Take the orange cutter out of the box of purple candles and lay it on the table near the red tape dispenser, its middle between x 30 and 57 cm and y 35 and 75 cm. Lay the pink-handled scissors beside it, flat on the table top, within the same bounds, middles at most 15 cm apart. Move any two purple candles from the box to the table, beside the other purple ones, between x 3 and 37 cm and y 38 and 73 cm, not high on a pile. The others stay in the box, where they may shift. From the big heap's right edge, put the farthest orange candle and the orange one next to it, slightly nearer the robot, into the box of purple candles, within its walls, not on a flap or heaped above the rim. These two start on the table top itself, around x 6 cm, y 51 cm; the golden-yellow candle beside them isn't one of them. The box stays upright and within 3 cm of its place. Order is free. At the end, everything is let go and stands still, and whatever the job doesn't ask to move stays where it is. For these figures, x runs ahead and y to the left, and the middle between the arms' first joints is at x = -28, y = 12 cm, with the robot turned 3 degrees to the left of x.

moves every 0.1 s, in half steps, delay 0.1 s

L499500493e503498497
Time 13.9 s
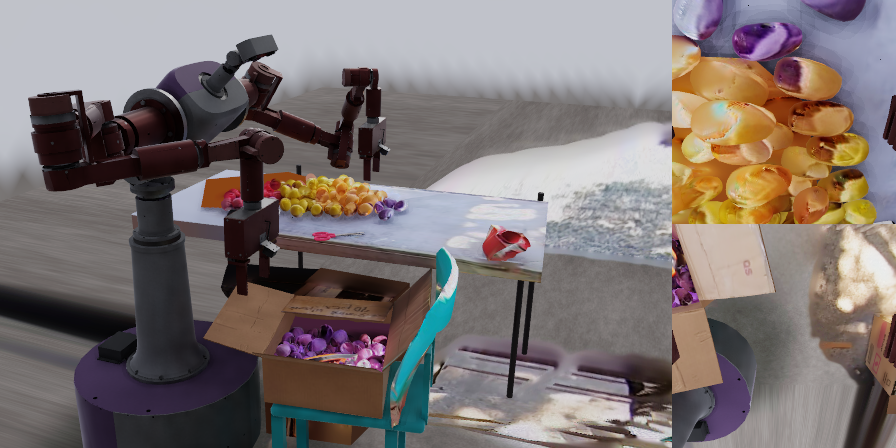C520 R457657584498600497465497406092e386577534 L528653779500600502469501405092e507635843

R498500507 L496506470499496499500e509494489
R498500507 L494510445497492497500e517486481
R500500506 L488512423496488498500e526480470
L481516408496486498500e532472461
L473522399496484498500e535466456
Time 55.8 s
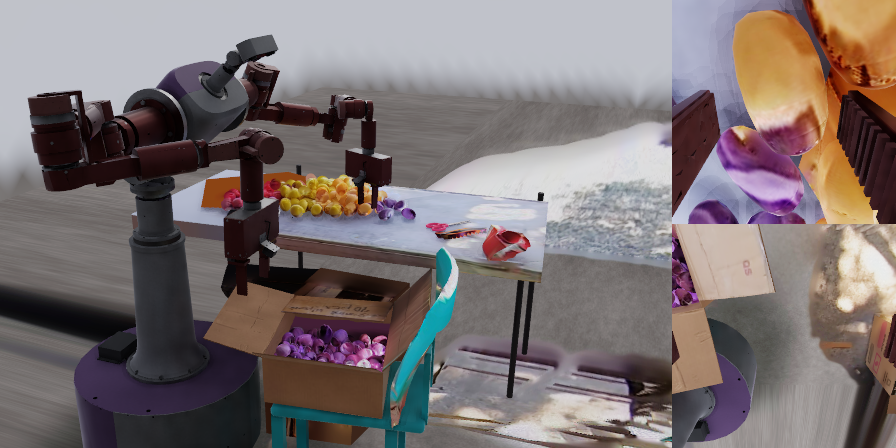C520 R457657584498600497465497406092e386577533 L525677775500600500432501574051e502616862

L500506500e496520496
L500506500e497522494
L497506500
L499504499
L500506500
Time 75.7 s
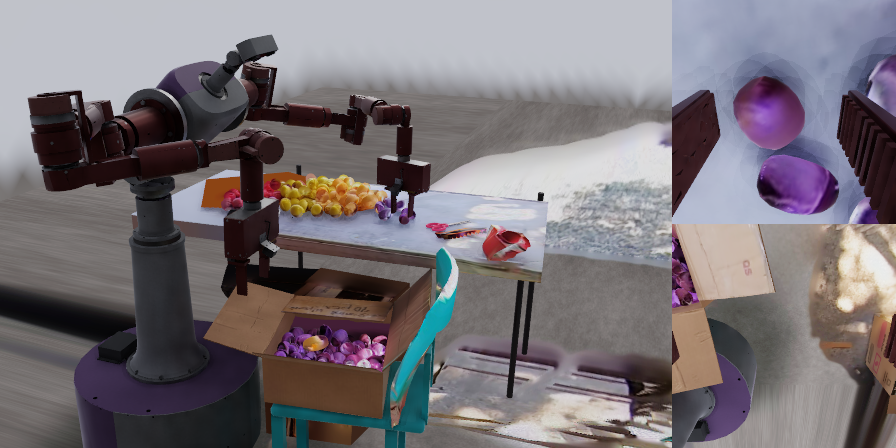C520 R457657584498600497465497406092e386577533 L550676754500600500421500561051e518611838

L501482499
L503496500
hold
hold
L486500508501498501500e496502510
L446500530501488504500e482506536
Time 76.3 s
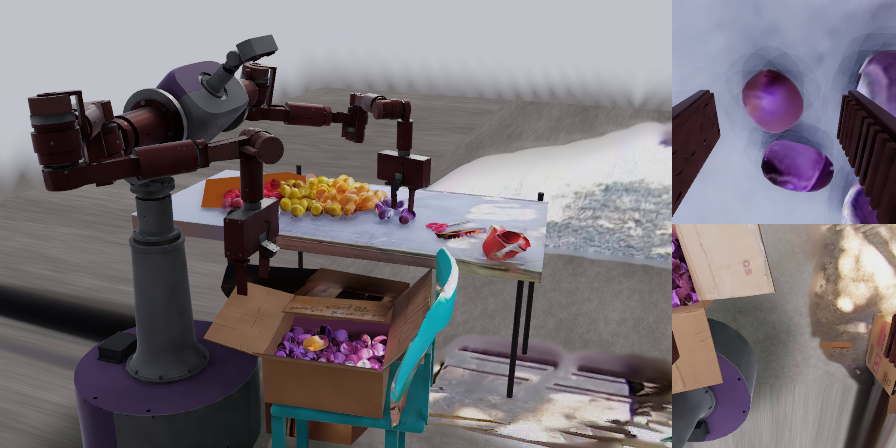C520 R457657584498600497465497406092e386577533 L551672754501600500421501561051e518610838

L404500556501478507500e463510568
L378500578501472507500e448510588
L369498580504474507500e443506588
L388496574506478506500e447502572
L428496549503486503500e463500546
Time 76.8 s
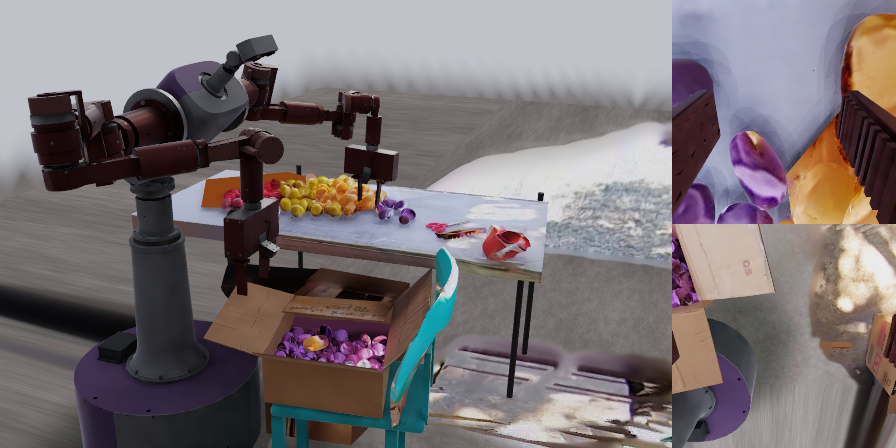C520 R457657584498600497465497406092e386577533 L525672769495600501410495544051e509611855

L473500521501494501500e484500521
L494502503
L500500500
hold
hold
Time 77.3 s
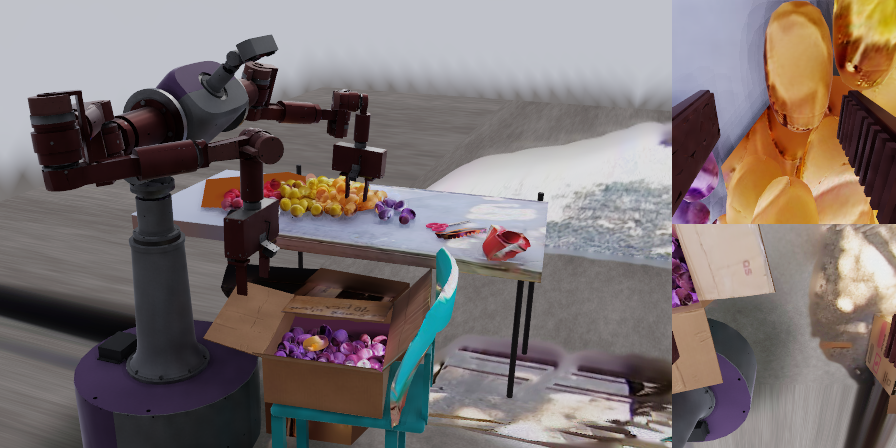C520 R457657584498600497465497406092e386577533 L516671775493600502408493538051e504611861

L499508501500494500500
L499514501501488499500
L499514501501490499500
L499514501
L499514501e492526500
L499512501e492528500
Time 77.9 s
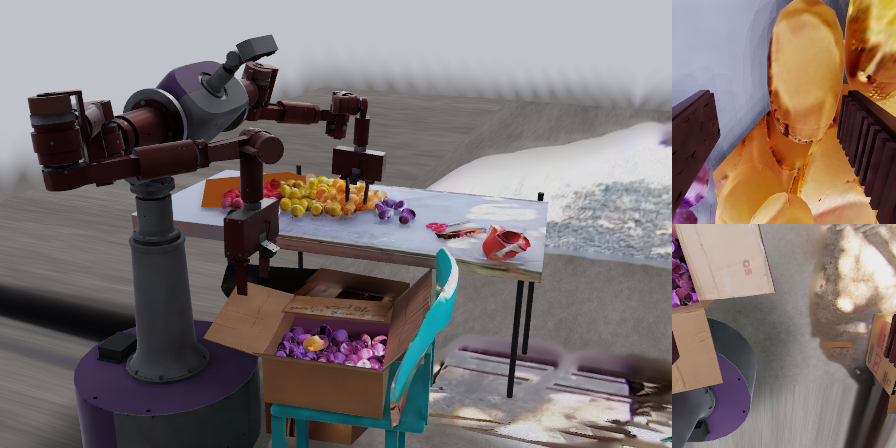C520 R457657584498600497465497406092e386577533 L516674775494600502405494532051e503613861

L497510500
L500510500
L503508500
L501508499
L501508499e494524497
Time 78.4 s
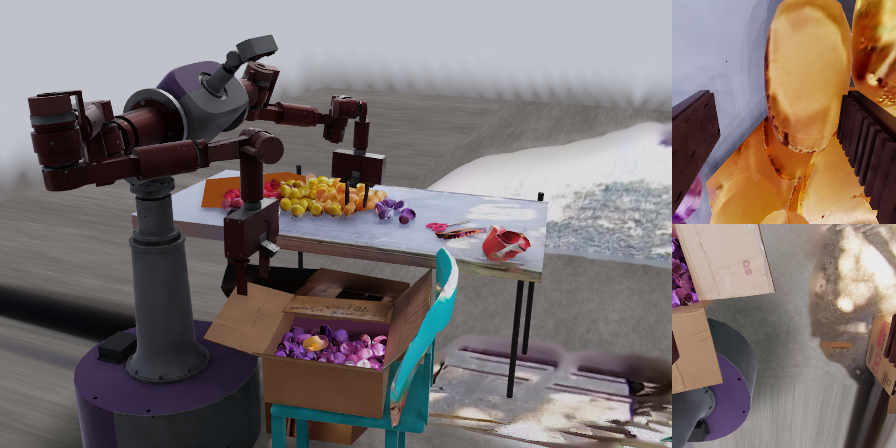C520 R457657584498600497465497406092e386577533 L516677775494600502405494532051e502616861

L501506499e493528496
L501506499
L500506500
L500504500
L500504500
